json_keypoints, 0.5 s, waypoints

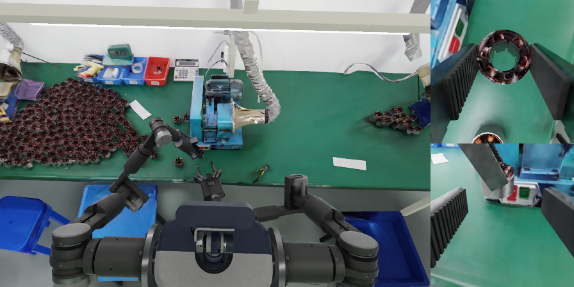R 457 55 98, 93 27 -26, 28 -96 -1, 62. L 522 85 100, 15 -44 -89, -95 -33 0, 42. Camera -108 4 1187, 53 0 -85, 3 -100 1
{"right": {"points": [346.2, 21.9, 128.6, 446.1, 93.7, 98.3, 468.8, 15.4, 97.4]}, "left": {"points": [503.5, 137.6, 206.9, 492.5, 75.2, 100.4, 551.0, 95.4, 100.5]}}

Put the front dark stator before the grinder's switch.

{"right": {"points": [352.5, 24.1, 119.3, 454.0, 95.5, 94.0, 476.4, 17.9, 93.9]}, "left": {"points": [500.0, 130.5, 205.2, 509.9, 74.6, 99.0, 528.7, 81.5, 99.0]}}
